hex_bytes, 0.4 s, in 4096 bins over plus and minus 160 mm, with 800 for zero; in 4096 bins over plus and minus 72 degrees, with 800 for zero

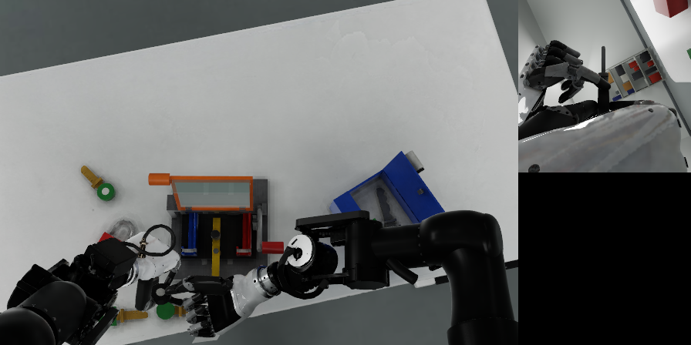R -155 1104 76, -99 -4 15, -11 88 -47, 11, tips -19 120 199, -21 159 219, -32 110 174, -53 115 167, -72 125 156. L -166 1101 79, 12 81 -58, 46 47 75, 33, tips 30 110 190, 33 179 200, 39 126 148, 60 131 142, 81 134 135. Camera 1276, 0 97 25, 100 0 0

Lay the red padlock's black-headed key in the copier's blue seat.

800800800800800800AE48027EF809809864809800800800800800800800800800800800800800800800FFF800800800800800800800800800800800800800800800
